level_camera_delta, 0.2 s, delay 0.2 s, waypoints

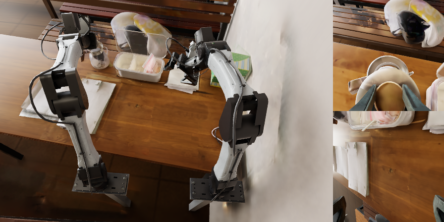R 49 614 549, -62 74 25, 75 66 -9, 97. L -345 628 760, -5 61 79, 100 1 6, 29. Camera 823, 2 86 52, 100 -3 0

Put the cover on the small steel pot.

R506499504504501499501 L500514503496498498495
